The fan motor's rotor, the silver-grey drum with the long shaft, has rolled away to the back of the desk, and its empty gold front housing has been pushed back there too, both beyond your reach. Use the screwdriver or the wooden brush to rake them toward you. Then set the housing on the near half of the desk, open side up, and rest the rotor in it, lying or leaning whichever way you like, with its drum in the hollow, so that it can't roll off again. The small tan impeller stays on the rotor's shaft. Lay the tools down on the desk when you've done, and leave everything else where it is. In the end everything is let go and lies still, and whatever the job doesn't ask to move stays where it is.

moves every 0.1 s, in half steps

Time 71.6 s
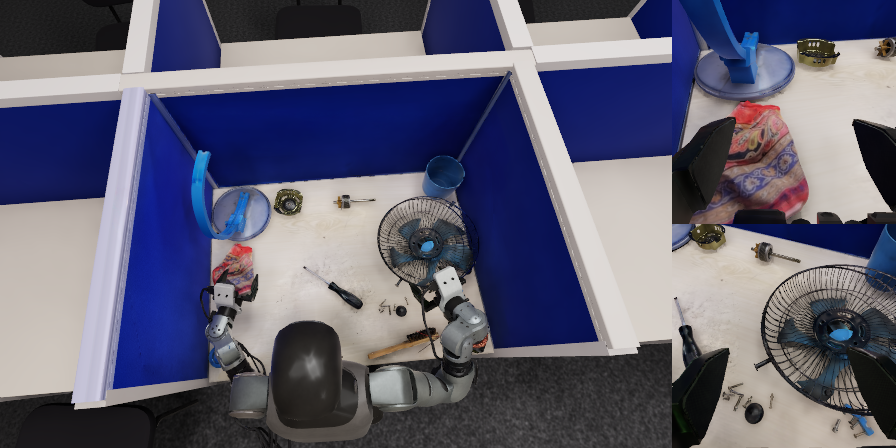C569 R556726302463560571590505543082e566723238 L433754311514530594599498486082e450744229

R479512496501494501500
R459524490501486501500
R438534485504480499492
R431534484506476497492
R432532485504478499495
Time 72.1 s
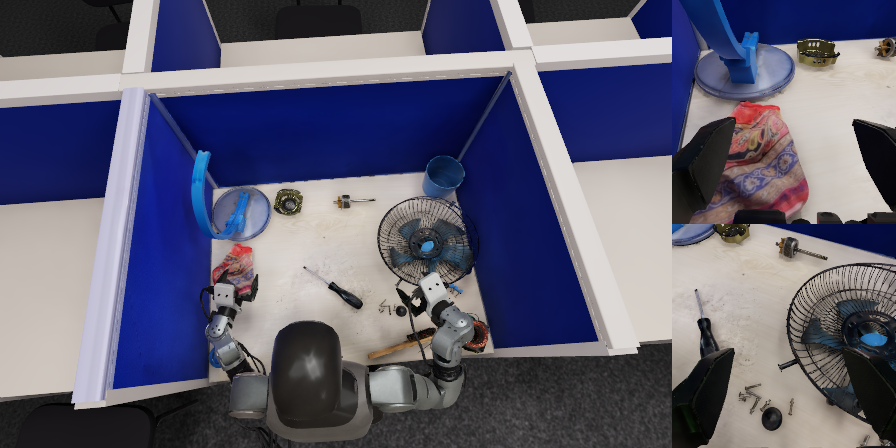C569 R546732299454559567585507552075e561728235 L433754311514530594599498486082e450744229

R434532487504476499493e480516472
R429536485504476499494e479514467
R424536483507474501500
R425538487507474501495
R427542485508474500495
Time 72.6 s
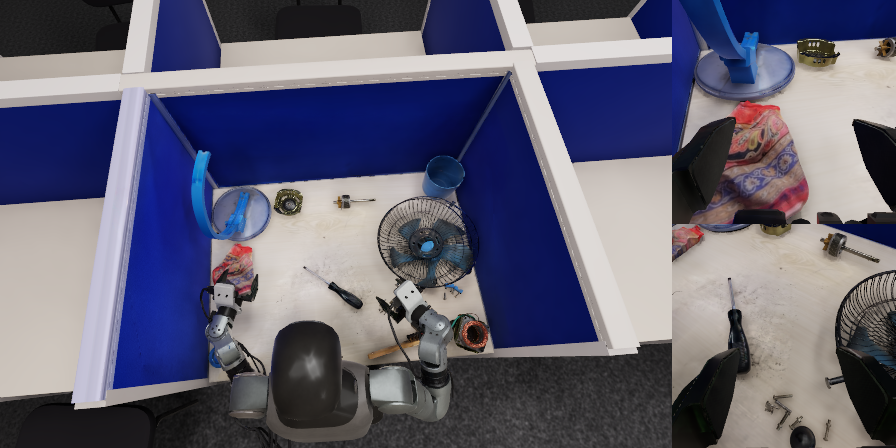C569 R531741296444557560575506566066e556731229 L433754311514530594599498486082e450744229

R439540490507478499500
R443548491506480500500
R446556494504480499500
R455550494503484500500
R460546494503484500500
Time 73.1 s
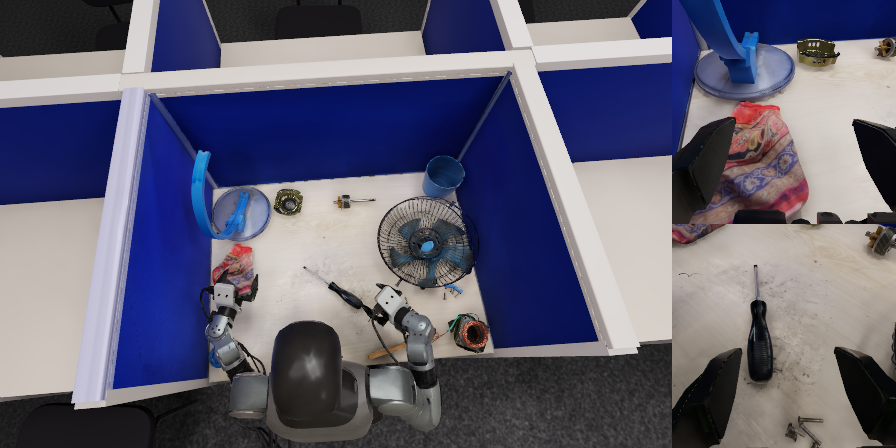C569 R521752294436555554566504575064e552733224 L433754311514530594599498486082e450744229

R465540496504486501500
R467538496503488500500
R472532494503490500500
R479522496503492500500
R480516497503494500500
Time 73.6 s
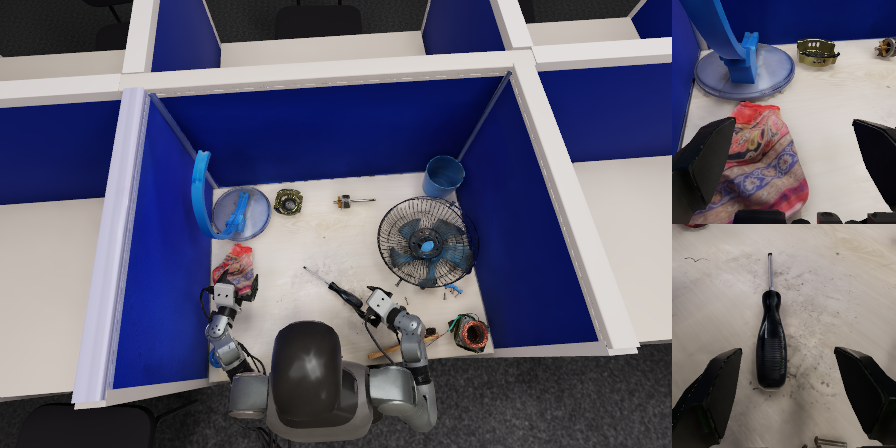C569 R516760293433555550561503579064e550734224 L433754311514530594599498486082e450744229

R483512497501494501500
R483510497
R484510498503494503500
R484510498
R483508500
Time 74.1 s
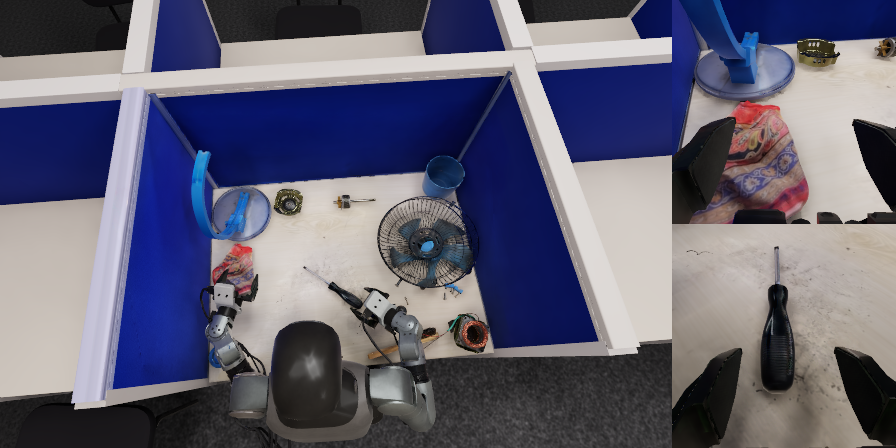C569 R515763293432555548559503581064e549734224 L433754311514530594599498486082e450744229

R483506500503496500500
R487502499
R490498499
R492496500
R493496499
R493496499
R493496499
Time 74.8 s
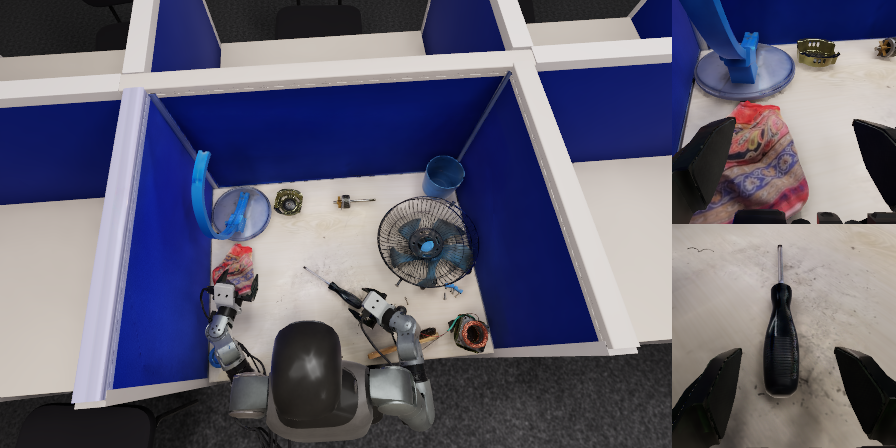C569 R513764293431555548558502581064e549734224 L433754311514530594599498486082e450744229

R494496500
R496496501
R497496500
hold
hold
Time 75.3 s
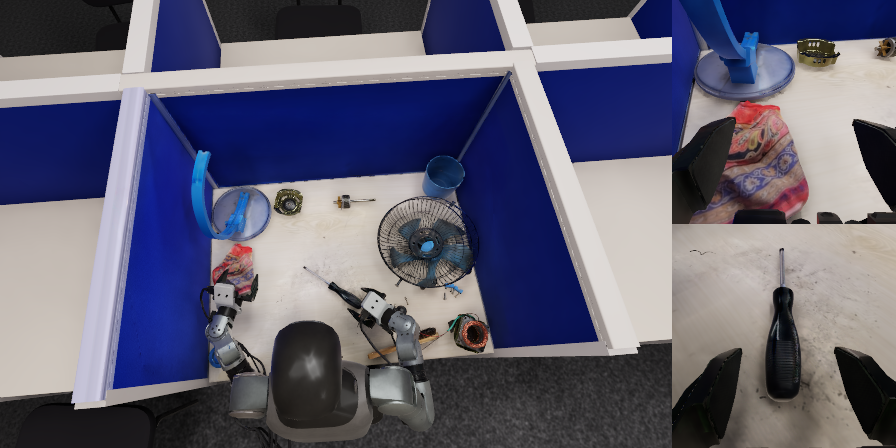C569 R513763293431554548558502582064e549734224 L433754311514530594599498486082e450744229

hold
hold
R493514504500500500493
R483526508499500501493
R480538511500502500491
R482538510499502499494
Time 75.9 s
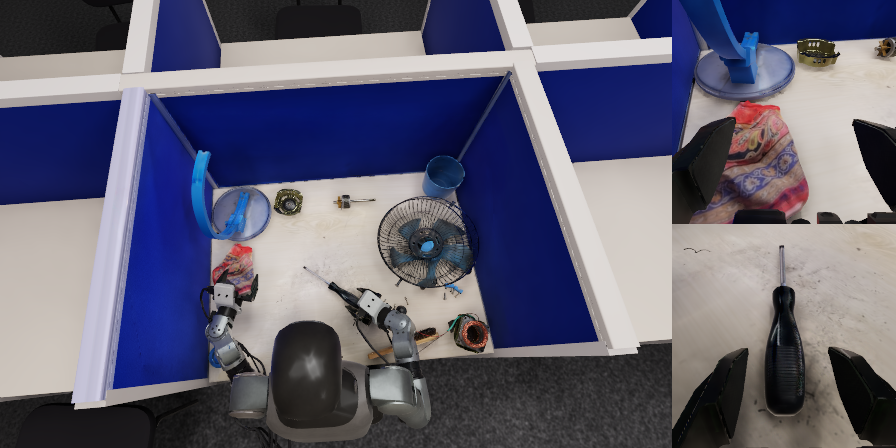C569 R510767295431554549559502581054e547736226 L433754311514530594599498486082e450744229

R484534507
R489524506
R493522501
R494520500
R494518500
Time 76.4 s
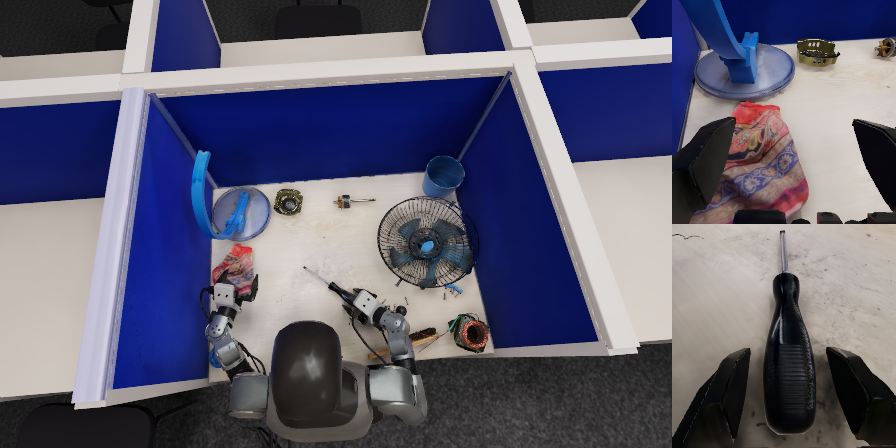C569 R508772295432554549559502581052e545737227 L433754311514530594599498486082e450744229

R494516503
R496512501
R499514501
R499514501
R500514500
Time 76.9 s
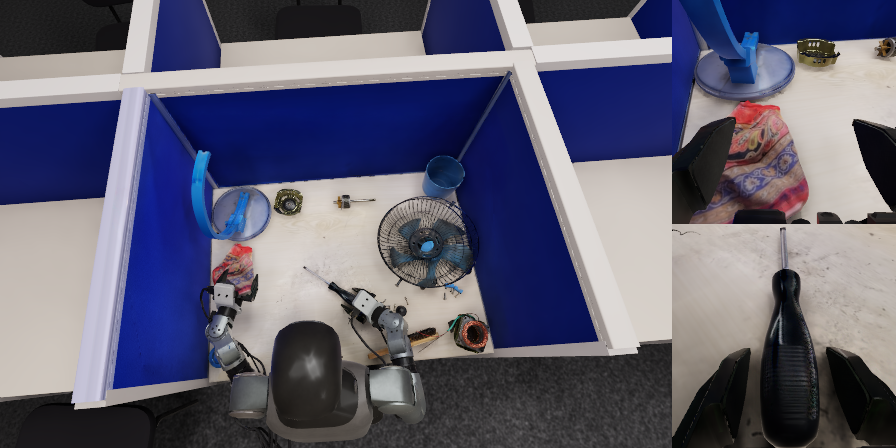C569 R507774296431553549558501581052e545737228 L433754311514530594599498486082e450744229

R501514496497500500460
R503512494494502500460
R506512497496502499462
R507512496494504497470
R507512496494504497470
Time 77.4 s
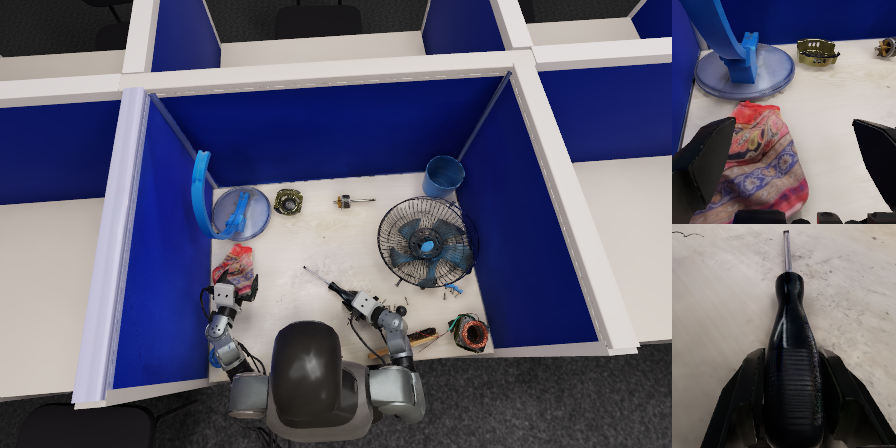C569 R507774296430552549558500582031e545737228 L433754311514530594599498486082e450744229

R507512496494504497470
R506512497
R506510497
R506510497
R506510497
R506510497
R506510497
R504510496
R506510497
R506510497
R504510496
R504510496
R506510497
R506510497
R513488507497502494490
R521468516497500489490
R535438536500500480490
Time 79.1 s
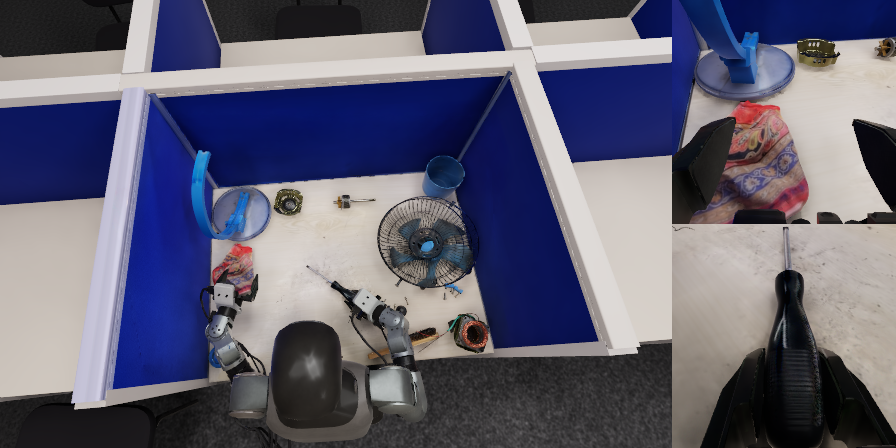C569 R510773297434558548559501581031e546737230 L433754311514530594599498486082e450744229

R538412553509498477490
R541402567516498473490
R548410571516498468490
R553420577517500463490
R555424578517500463490
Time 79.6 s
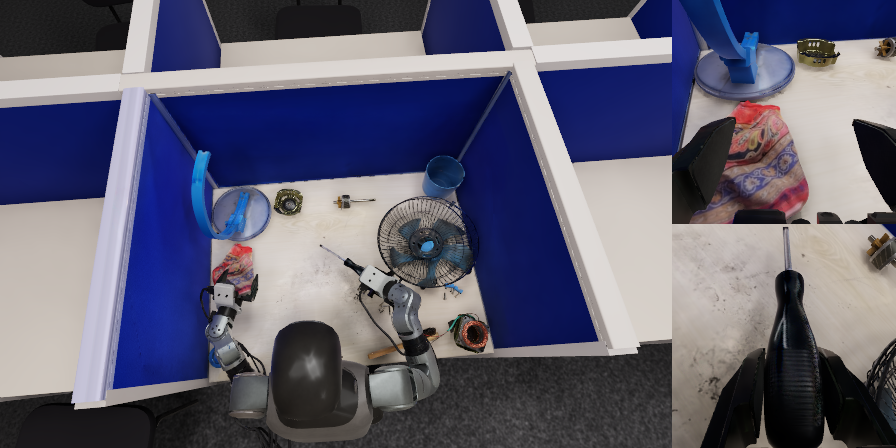C569 R520756312449568552556480581031e554733245 L433754311514530594599498486082e450744229

R553430577517500463490
R553434577516500462490
R550438577517500461490
R550436577517500461490
R549436578517500461490
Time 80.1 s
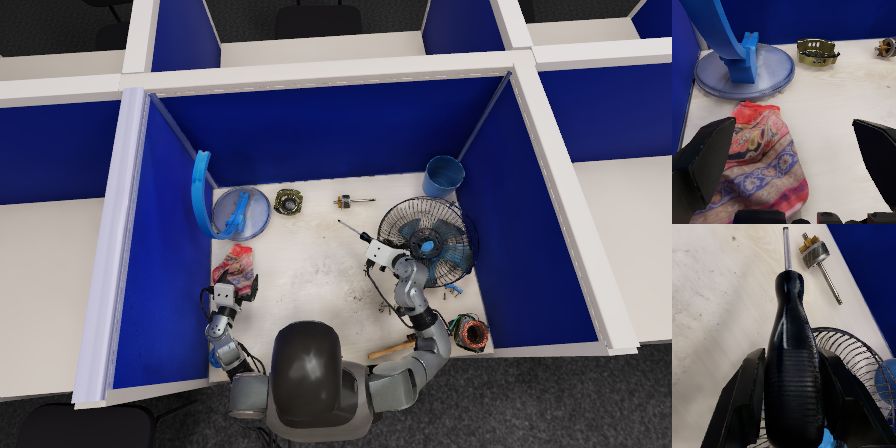C569 R532743328470574560547457577031e559723260 L433754311514530594599498486082e450744229

R548436579519500459490
R546440578519500459490
R546438578519500459490
R542444574514498458490
R536452568512498460490
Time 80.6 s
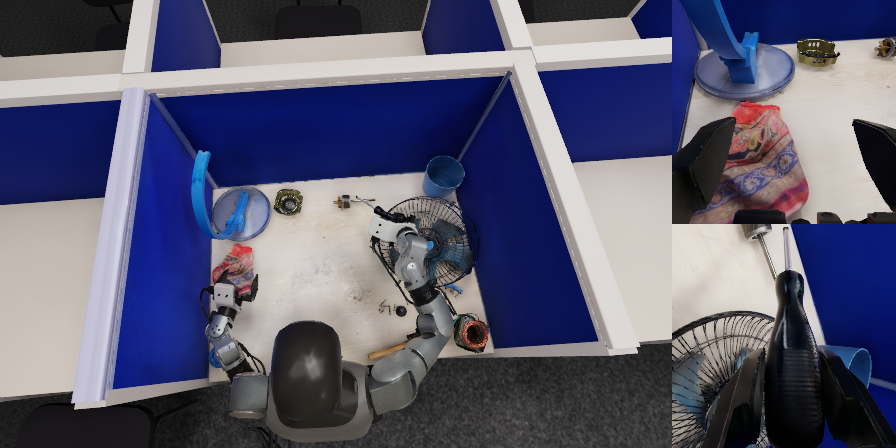C569 R541733344492574567531438572031e557712271 L433754311514530594599498486082e450744229

R524468544507498473490
R512480538500498475490
R498486541496498470490
R497484534496498476490
R497496523493498479490
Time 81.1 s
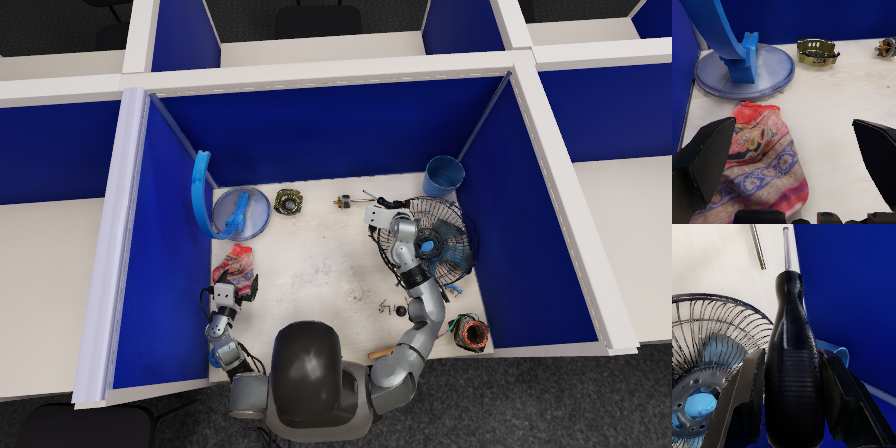C569 R542734351506577563518437575031e552707278 L433754311514530594599498486082e450744229

R496496521493500482490
R487492524494498483490
R496490521496498484490
R497484517500498489490
R494482517501498490490
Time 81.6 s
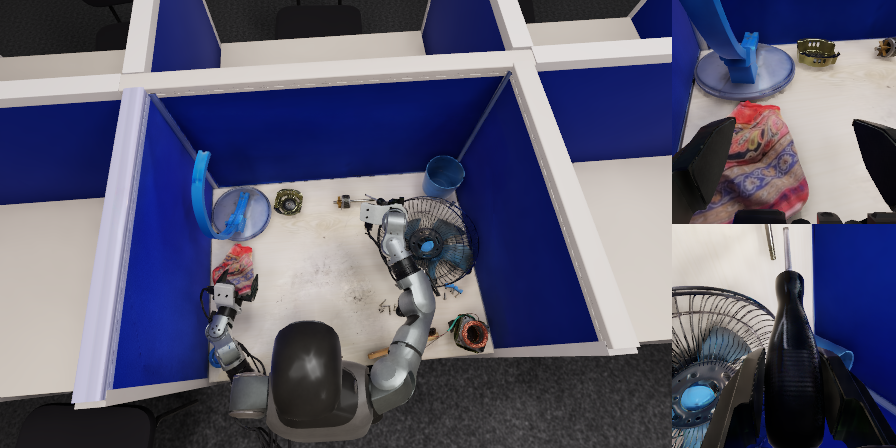C569 R541737353515581557511441580031e546705282 L433754311514530594599498486082e450744229

R490482518501498493490
R489482520500496492490
R490482521500496492490
R493480518501496493490
R494478514504498496490
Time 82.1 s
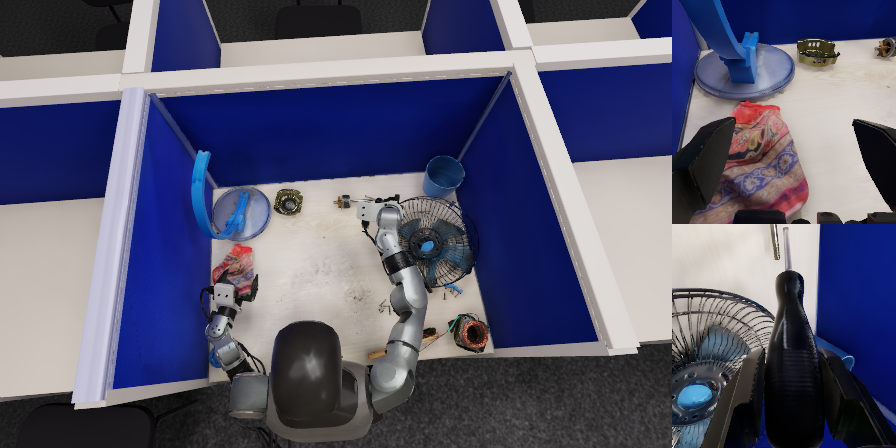C569 R541739355519582554508444582031e542704284 L433754311514530594599498486082e450744229

R496474513506498497490
R491472511507496499490
R491472511507496499490
R491470511506496500490
R494478508
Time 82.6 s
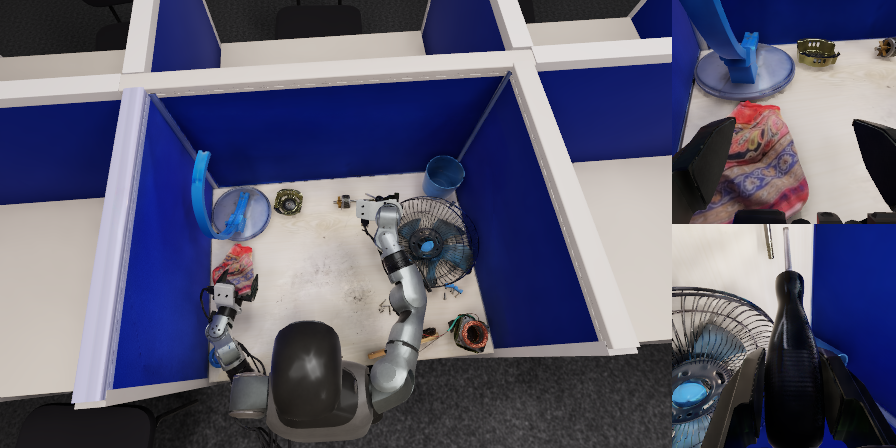C569 R540736356519581556506442581031e541703285 L433754311514530594599498486082e450744229

R497488506
R500496503
R499496501
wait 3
R500508500
R500520500
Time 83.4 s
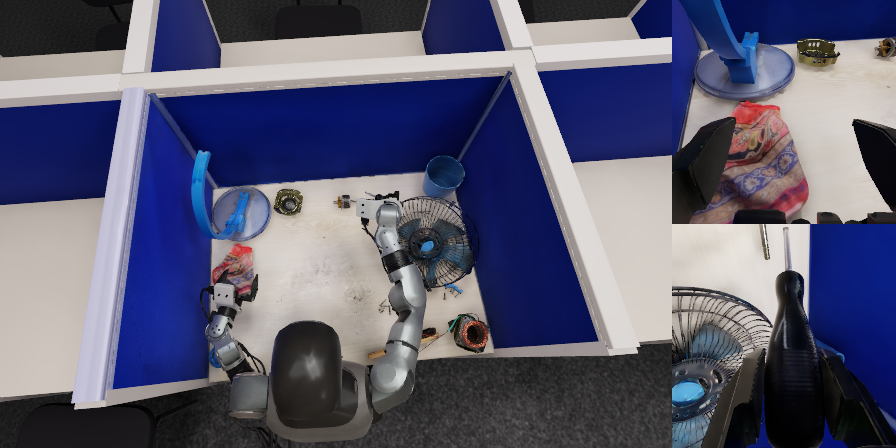C569 R540736356519580556507442581031e541703285 L433754311514530594599498486082e450744229

R503530497501500499490
R506540492
R509532483500502497490
R503520480
R503508483
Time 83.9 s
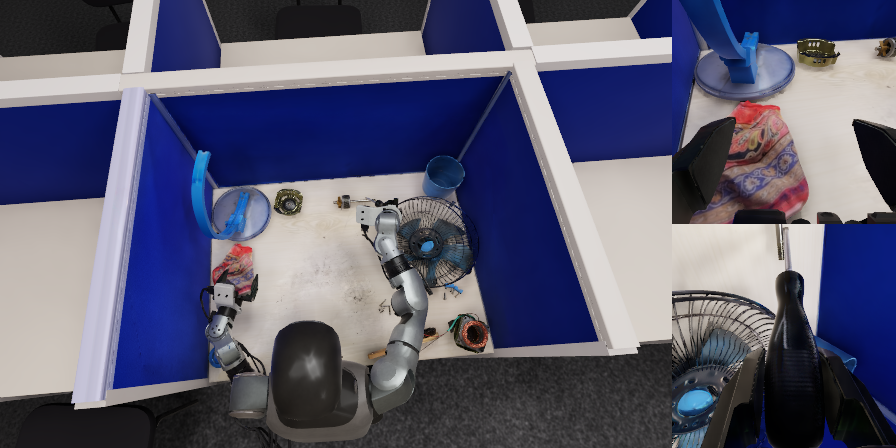C569 R540742354520580557506441581031e543707283 L433754311514530594599498486082e450744229

R503504483
R506504483
R507506482
R506506483
R504504484
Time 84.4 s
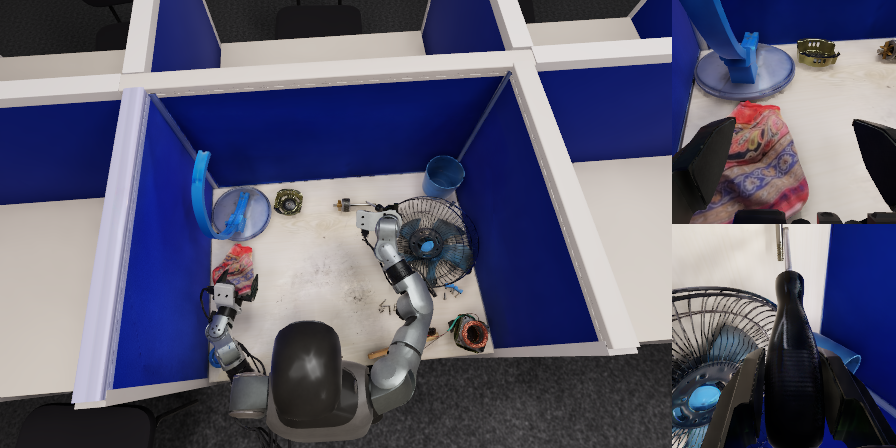C569 R540742351520580557506441581031e546708281 L433754311514530594599498486082e450744229

R506504483
R506504486
R504504490
R506504494
R507506496
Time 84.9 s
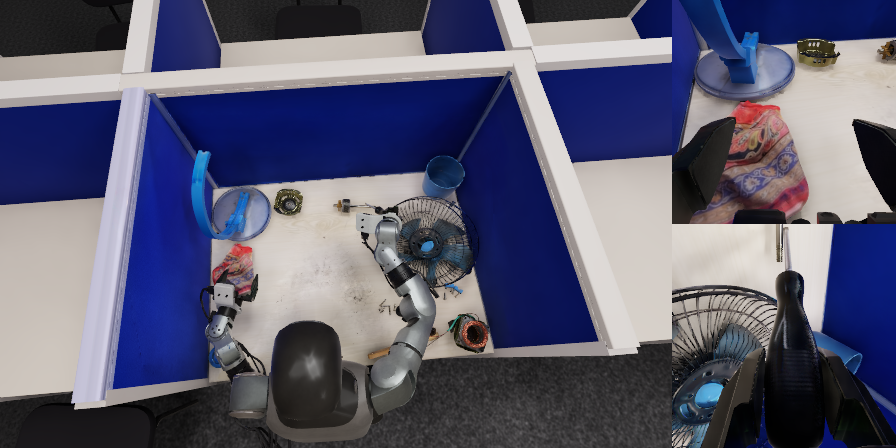C569 R540742349520580557506441581031e548709280 L433754311514530594599498486082e450744229

R507506496
R506506497
R504504499
R504502499
hold
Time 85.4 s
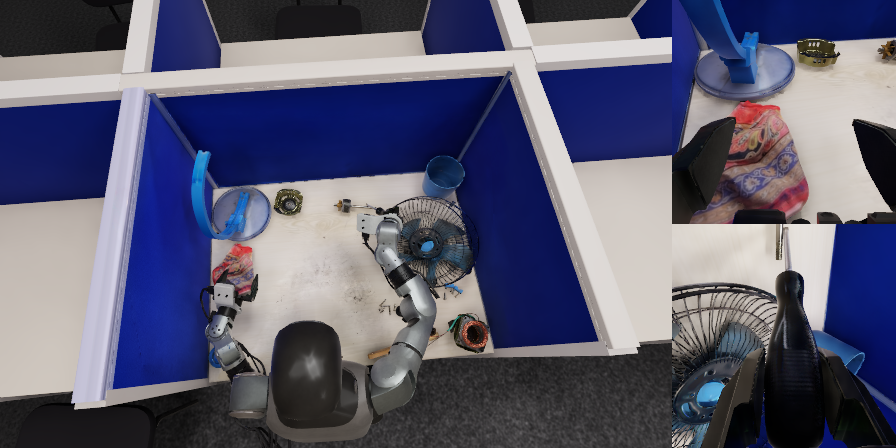C569 R541743348520580556506441581031e548709280 L433754311514530594599498486082e450744229

hold
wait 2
R500500494
R499500490
R494502483
R494500480
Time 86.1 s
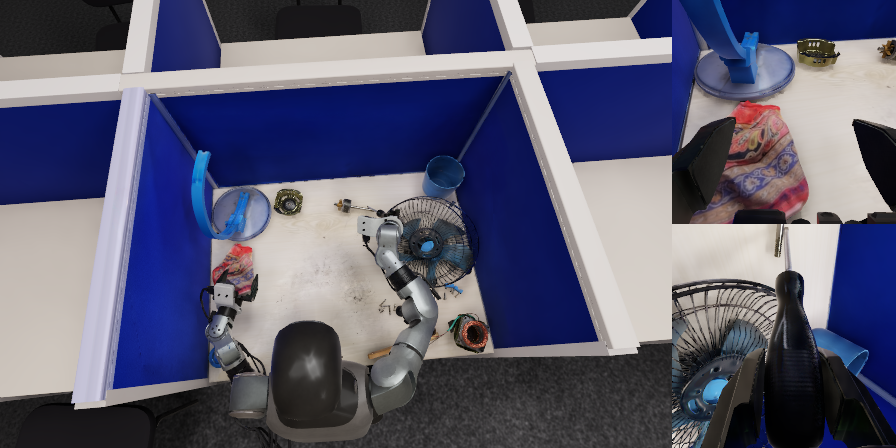C569 R541743346521580556506442581031e549710279 L433754311514530594599498486082e450744229

R494500480
R492500483
R490488499503500500490
R491478514504500501490
R477474525507500501490
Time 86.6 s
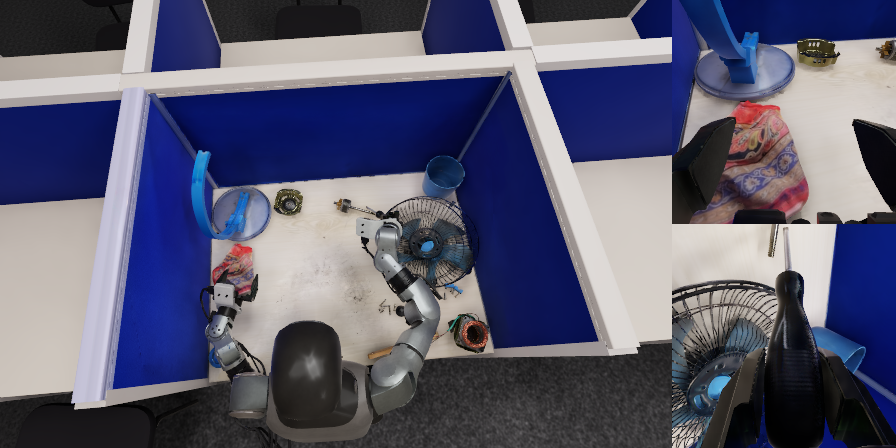C569 R540741346520579558507440580031e549710279 L433754311514530594599498486082e450744229

R464478529508500503490
R453490524510500504490
R463498517508502503490
R463504511507500501490
R470500510506500500490
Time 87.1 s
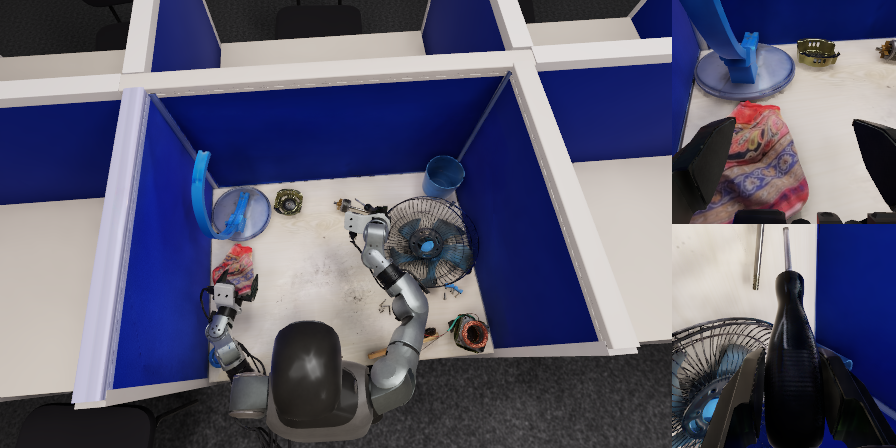C569 R531740350518577561509437577031e543710282 L433754311514530594599498486082e450744229

R479498507
R483496508504500499490
R482498507
R480498506506498500490
R483498506
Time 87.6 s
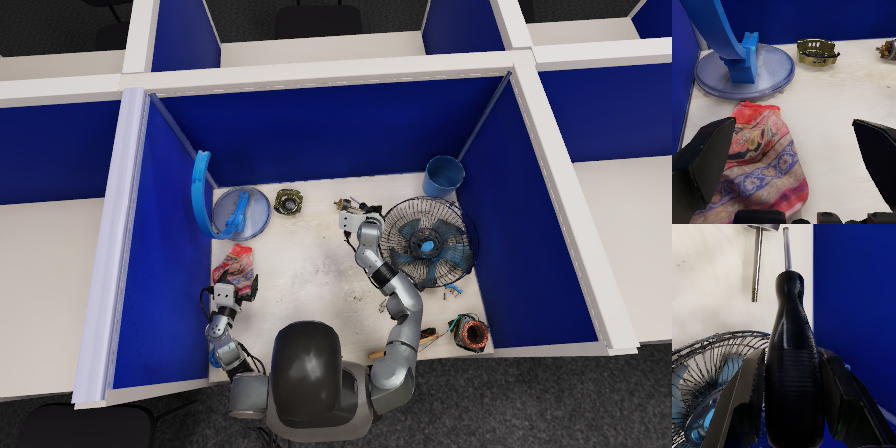C569 R528740351518576563510435575031e540711282 L433754311514530594599498486082e450744229

R480498506
R480500506504498499490
R487498504
R491496503
R494496503
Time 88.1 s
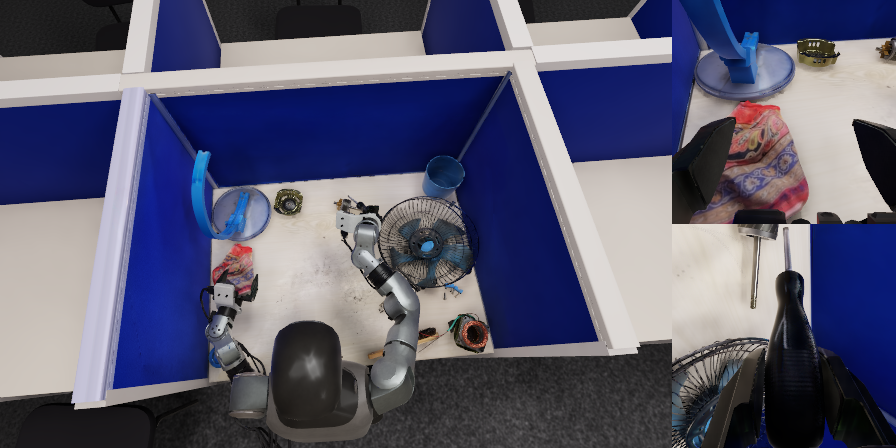C569 R526741351518575564510434574031e539711283 L433754311514530594599498486082e450744229

R491496503
R491496503
R493496501
R496496501
R497498503
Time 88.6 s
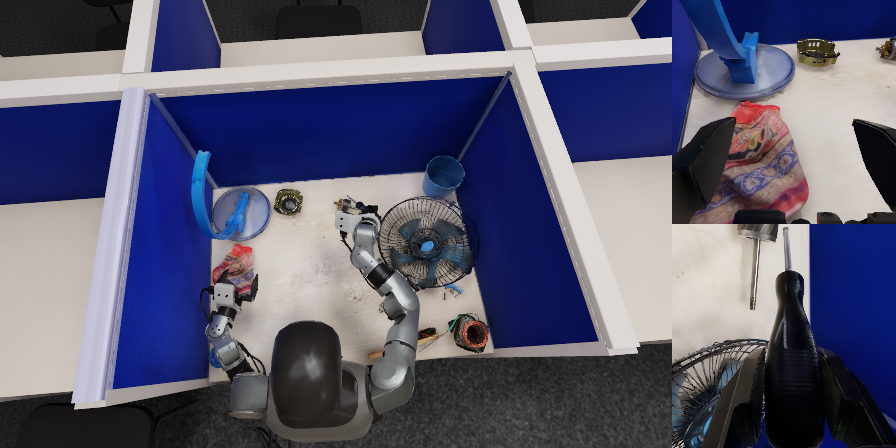C569 R526741351518574564509434574031e539711283 L433754311514530594599498486082e450744229

R497498503
hold
hold
hold
R499508501501500501490
R499516504503500503490
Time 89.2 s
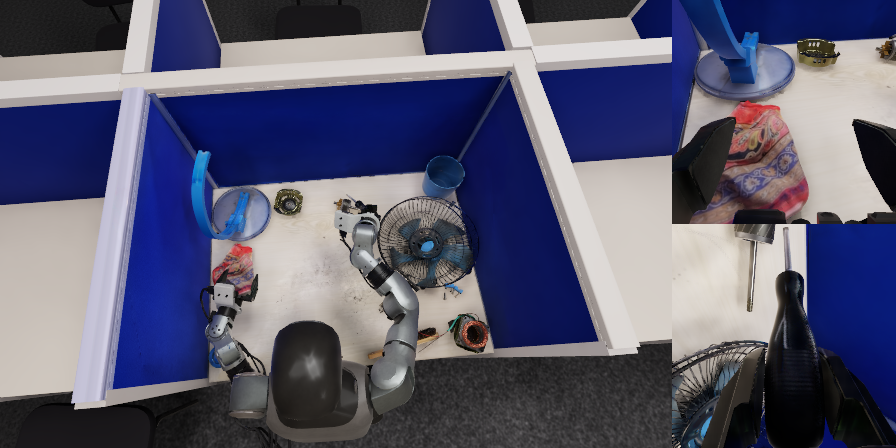C569 R525741352518573566509432573031e539712282 L433754311514530594599498486082e450744229

R500526500504500504490
R501532496504500507490
R497528483503498509490
R490518473503496511490
R490512462503494511490
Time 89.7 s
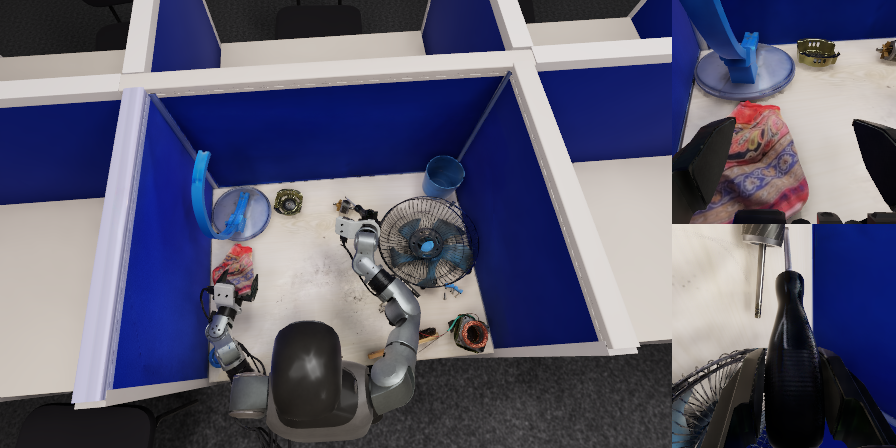C569 R525746349514572568511430571031e541716279 L433754311514530594599498486082e450744229

R488512453501494510490
R489510449501494510490
R489504452501494510490
R492506452503494509490
R489506452503494509490
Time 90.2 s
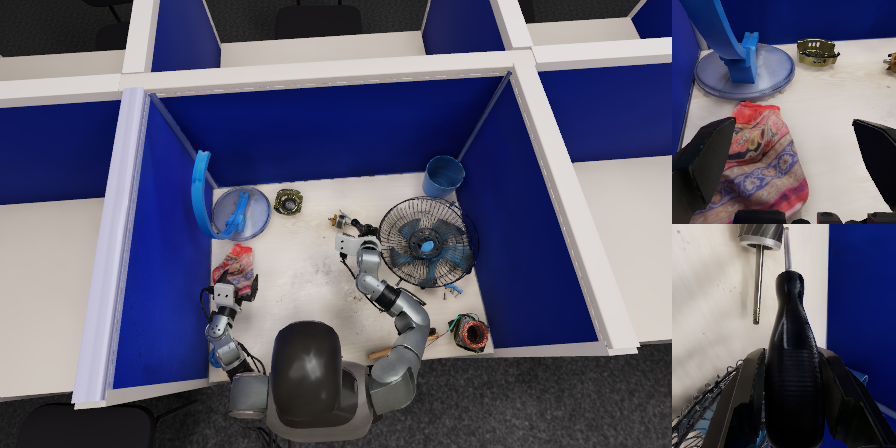C569 R523748339506572569512431571031e547721273 L433754311514530594599498486082e450744229

R492508452503494509490
R492506452503494509490
R492510449501494510490
R490510448501494510490
R492510449501494510490
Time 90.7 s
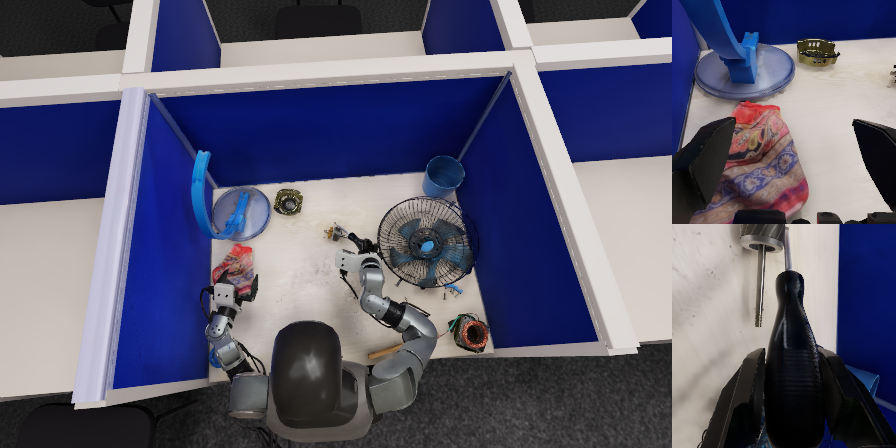C569 R521750329499571570514431571031e551725267 L433754311514530594599498486082e450744229

R492508455501494507490
R495504469503496506490
R496504473501496504490
R496506473501498504490
R496506473501498504490
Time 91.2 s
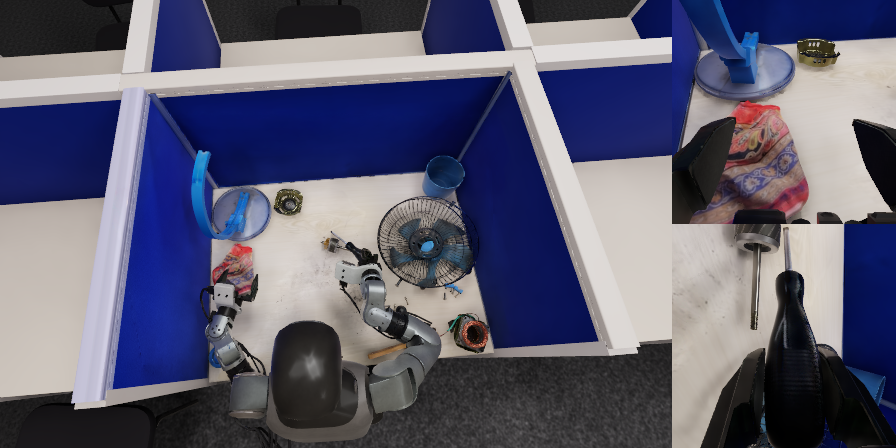C569 R520751322494570571514430570031e553727262 L433754311514530594599498486082e450744229

R497506477
R499506482500498503490
R499508482
R499508479497498503490
R497510477
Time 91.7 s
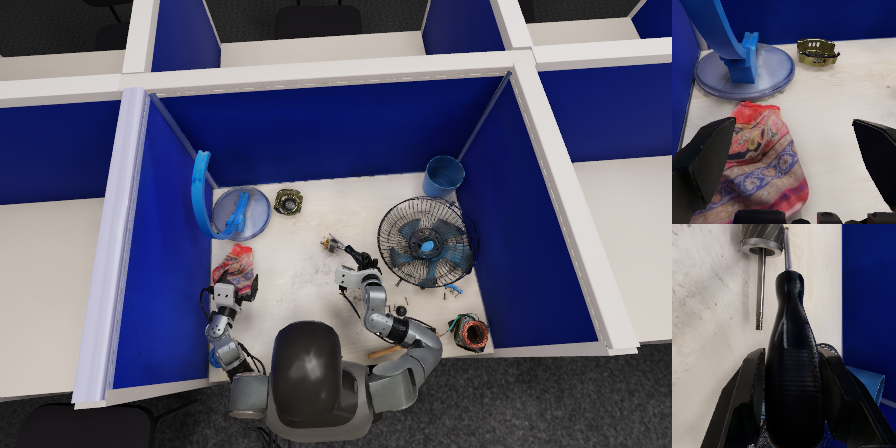C569 R519751320492569572515429569031e554728260 L433754311514530594599498486082e450744229

R499512479496498504490
R500510483
R500506489
R501504493
R501506493
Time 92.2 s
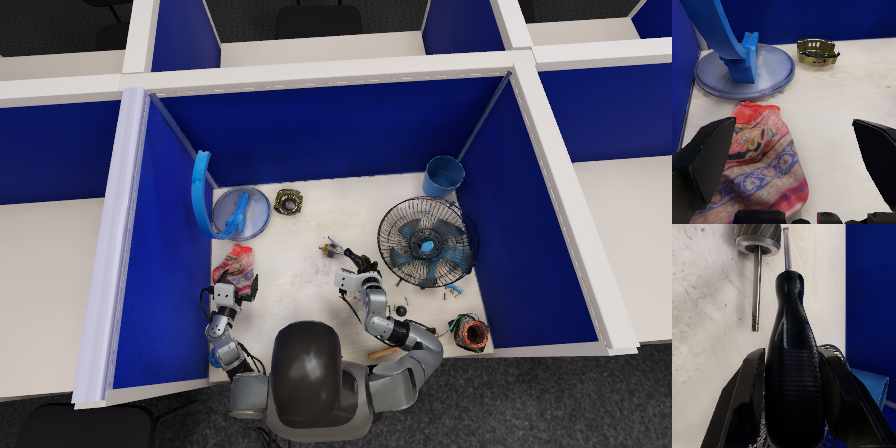C569 R519752318491569572515430570031e554728258 L433754311514530594599498486082e450744229

R501506493
R500504494
R501504496
hold
hold
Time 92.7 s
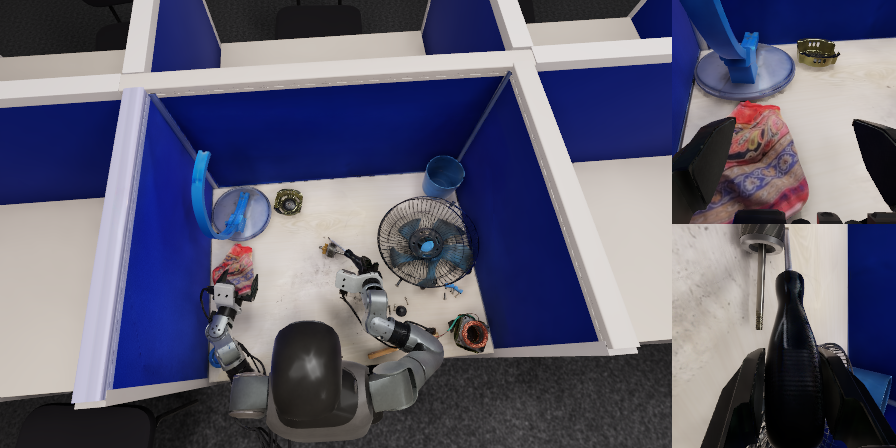C569 R519752317491569571516430570031e555728258 L433754311514530594599498486082e450744229

hold
hold
R497484511499498499490
R493466524
R480448542501496496490
R473444552500496494490
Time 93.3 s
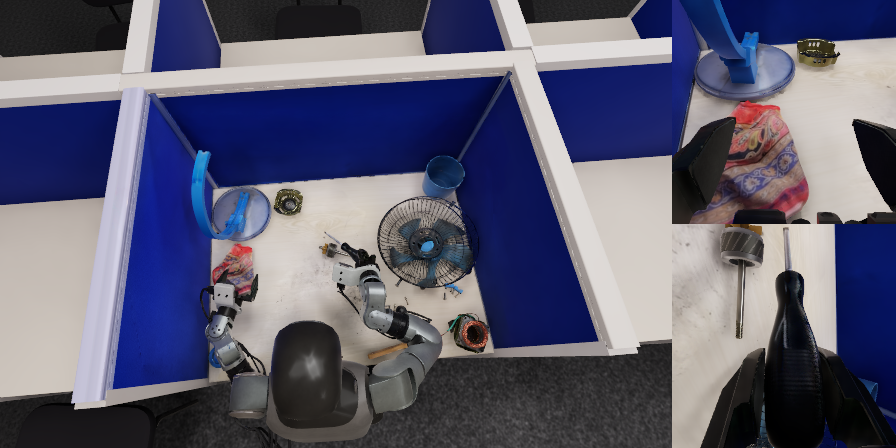C569 R516745322489569572513430570031e553725264 L433754311514530594599498486082e450744229

R459458555500494492490
R449476551499492490490
R454490542499494490490
R454490542500492492490
R447488546501492490490
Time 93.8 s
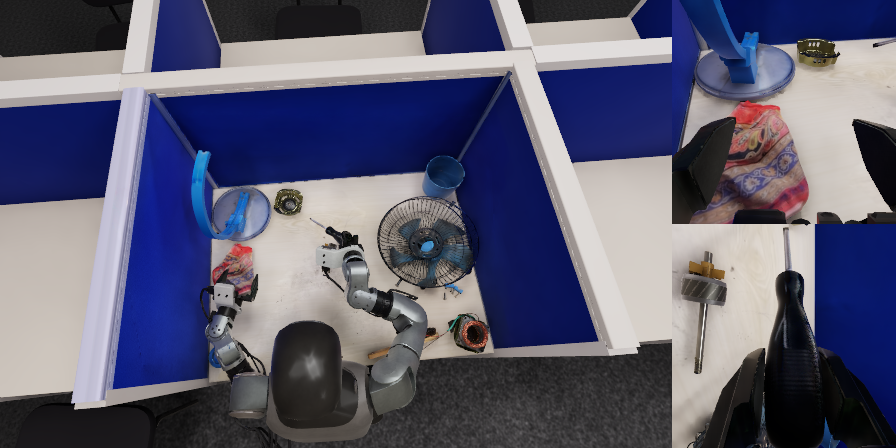C569 R505739333487569571504429570031e543720276 L433754311514530594599498486082e450744229

R447486546503492492490
R446488548501492490490
R452492548500492489490
R454492545500492489490
R464500538497494489490
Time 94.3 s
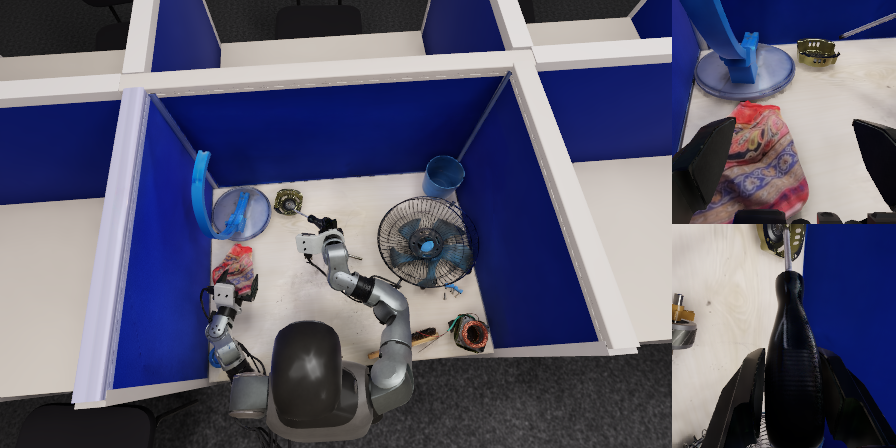C569 R493737342486570570494429570031e532715282 L433754311514530594599498486082e450744229

R472502534496496490490
R476502530496498490490
R480500525496498490490
R487498521499500493490
R489498517500500494490
